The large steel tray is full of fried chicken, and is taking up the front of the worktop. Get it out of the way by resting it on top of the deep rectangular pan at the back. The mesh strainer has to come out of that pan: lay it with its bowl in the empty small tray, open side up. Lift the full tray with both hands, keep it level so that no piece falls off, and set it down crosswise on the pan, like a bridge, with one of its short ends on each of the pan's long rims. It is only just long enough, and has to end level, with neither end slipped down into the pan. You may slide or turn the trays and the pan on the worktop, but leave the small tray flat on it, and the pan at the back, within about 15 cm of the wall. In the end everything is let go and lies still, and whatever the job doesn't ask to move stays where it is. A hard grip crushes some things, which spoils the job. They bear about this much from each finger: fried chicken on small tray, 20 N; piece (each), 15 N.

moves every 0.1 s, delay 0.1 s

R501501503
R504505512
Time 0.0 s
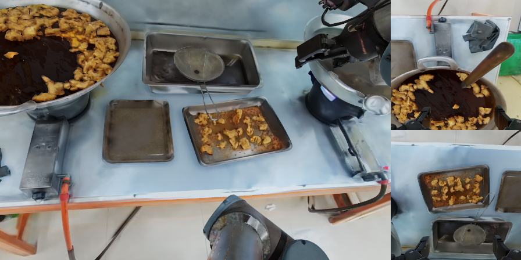C555 R579584360493588547401501484088 L397585335491589546401497486088

R509511526
R512520543499501500500
R514531561498501500500
R512544578498502500500
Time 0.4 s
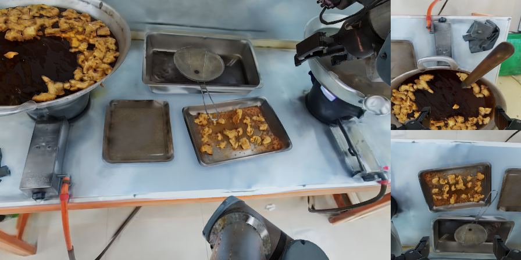C555 R580586365493588547401501484088 L397585335491589546401497486088

R506558593498502499500
R496572604498503499500
R493560582
R481571585
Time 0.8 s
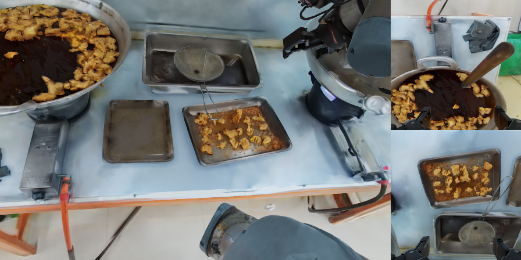C555 R582596382494589546401501486088 L397585335491589546401497486088

R469583586500503499500
R472568568
R460582571
R448593570501503500500
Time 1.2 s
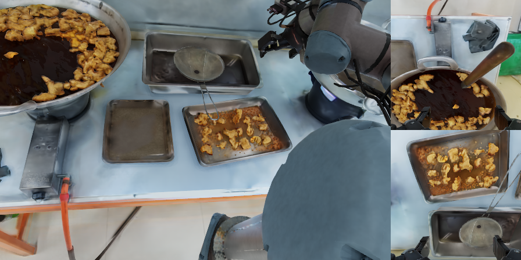C555 R576616405496589545401502488088 L397585335491589546401497486088

R456577554
R445588552502502500500
R438594546502502500500
R430601541503503500500
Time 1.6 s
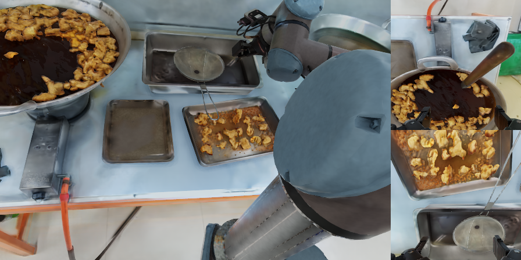C555 R565635419497589546401502490088 L397585335491589546401497486088

R443581529502502500500
R443578522502502500500
R447571515502502501500
R452564510
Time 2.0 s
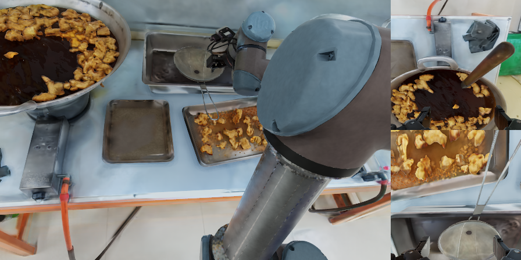C555 R550656427498588548400502492088 L397585335491589546401497486088

R461552506
R473536503
R484521501
R492511500
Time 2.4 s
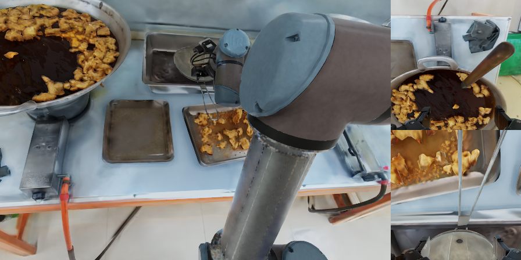C555 R540669429498587549400501493088 L397585335491589546401497486088

R496506500
R498503500
R499502500
hold
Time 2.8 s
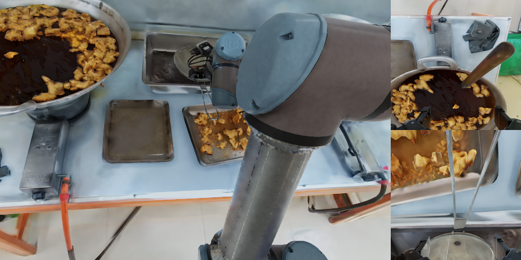C555 R539671429498587549400501493088 L397585335491589546401497486088

hold
hold
hold
R500505501501500500465
R500510502501500500465
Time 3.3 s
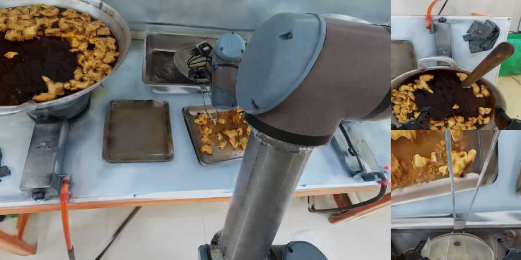C555 R538672429498587549400501493088 L397585335491589546401497486088

R500514502500500500465
R500515502
R500516502500500500473
R500515503500500500489
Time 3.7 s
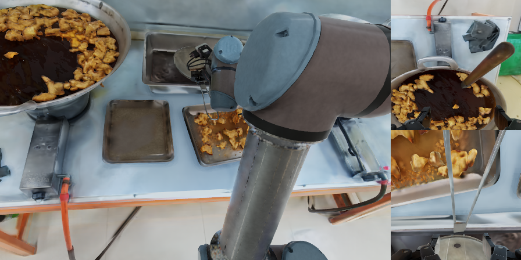C555 R538674429498587549400501493058 L397585335491589546401497486088

R500514503
R500513502
R500512502
R500510502
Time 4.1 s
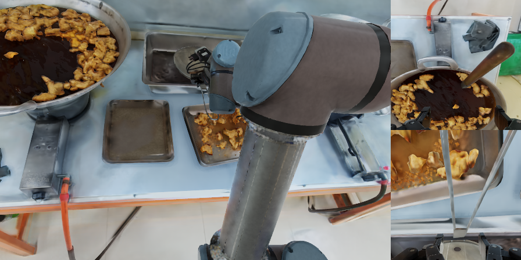C555 R538678430498587549400501493052 L397585335491589546401497486088

R500508502
R500507502
R500507502
R500506502
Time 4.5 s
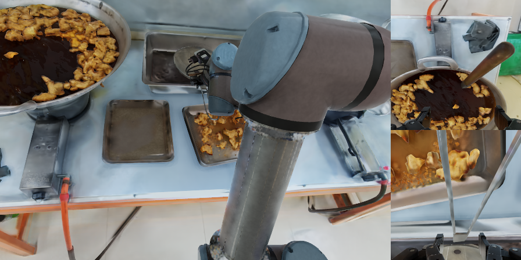C555 R538680430498587549400501493052 L397585335491589546401497486088

R500506502
R500505502
R500504502
R500504502
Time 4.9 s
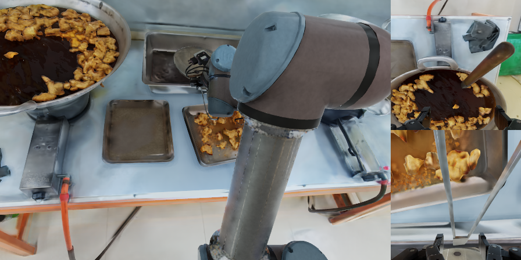C555 R538682430498587549400501493052 L397585335491589546401497486088

R500503502
R500503502
R500503502
R500503502
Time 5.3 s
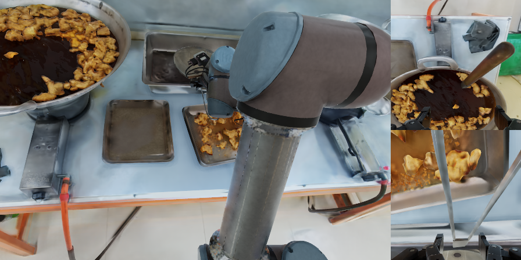C555 R538683430498587549400501493052 L397585335491589546401497486088

R500503502
R500503502
R500503502
R500503502
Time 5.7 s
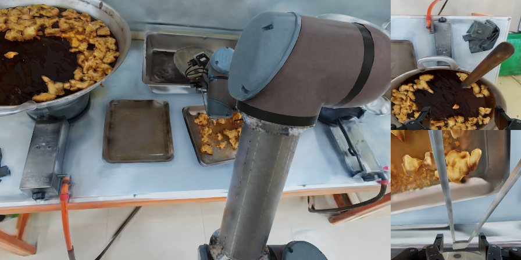C555 R538684431498587549400501493052 L397585335491589546401497486088

R500503502
R500502502500500500460
R500501501500500500460
R500500501500500500460
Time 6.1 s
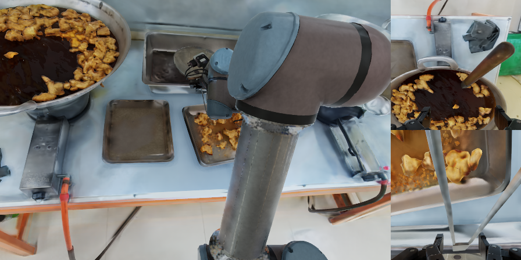C555 R538685431498587549400501493052 L397585335491589546401497486088

hold
R500499501500500500460
R500499501500500500473
R500499501500500500474
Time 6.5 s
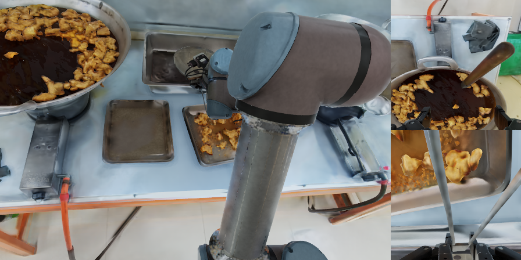C555 R538685431498587549400501493026 L397585335491589546401497486088

R500499501500500500474
R500499501501500500474
R500500500
hold
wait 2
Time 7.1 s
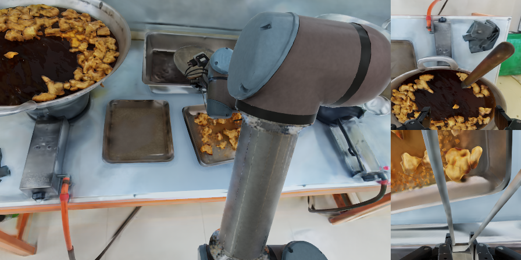C555 R538685431498587550400501493026 L397585335491589546401497486088

hold
hold
hold
hold
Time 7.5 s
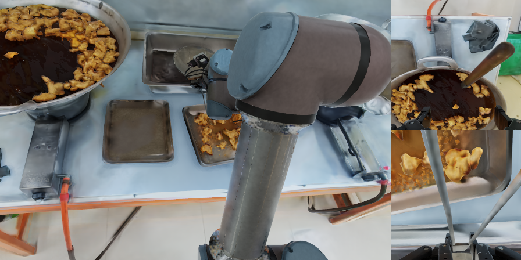C555 R538685431498587550400501493026 L397585335491589546401497486088

R500497501502500500490
R500494501505500500490
R500489501510500501490
R500484502515500501490
R500480502518500501490
R501478502521500502490
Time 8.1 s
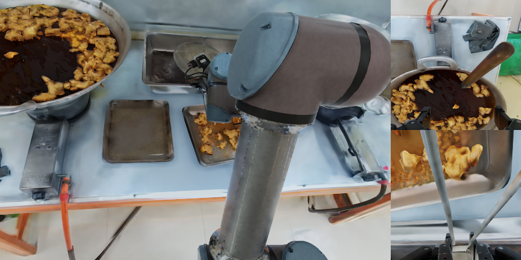C555 R538683431497583556400501493027 L397585335491589546401497486088

R501477502522500502490
R501477501523500502490
R501476501523500502490
R501476501523500502490
